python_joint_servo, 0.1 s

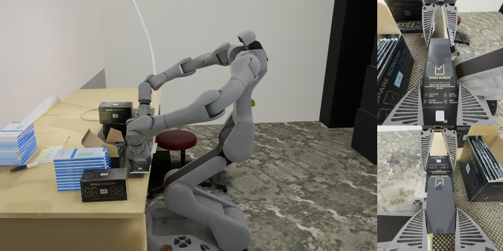R joints -22 -48 -80 -98 35 -34 45, 253 5 45, 4 59 -81, 100 -7 0, 69. L joints 24 59 81 -77 -32 -1 -65, 259 161 40, -2 -65 -76, -100 3 0, 84. Base. Camera 148 1792 823, -7 -94 -34, -100 8 0
right.servo_j([-0.391, -0.838, -1.388, -1.710, 0.605, -0.592, 0.793])
right.gripper.move(0.069)
left.servo_j([0.421, 1.038, 1.407, -1.336, -0.557, -0.020, -1.133])
left.gripper.move(0.084)
base.move(0.000, 0.000, 0.000)

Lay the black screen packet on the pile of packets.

right.servo_j([-0.389, -0.811, -1.387, -1.704, 0.608, -0.610, 0.782])
right.gripper.move(0.064)
left.gripper.move(0.079)
